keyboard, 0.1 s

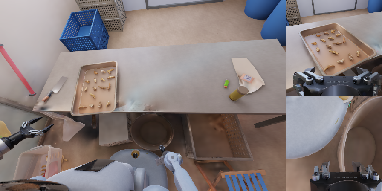R 16 1095 20, -19 96 22, -23 -26 94, 58. L -655 622 177, 35 58 74, 90 1 -44, 103. Camera 1380, -11 89 44, 99 12 0

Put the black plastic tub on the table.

R> a2 f4 w3
